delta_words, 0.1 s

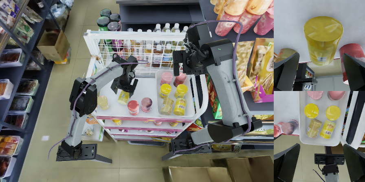R 210 573 387, -3 88 47, 100 1 5, 87. L -94 831 414, -1 100 0, 95 1 -31, 86. Camera 896, -1 89 46, 100 1 0

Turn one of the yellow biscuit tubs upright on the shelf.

L right 2 down 30 tipnear 2 open 1
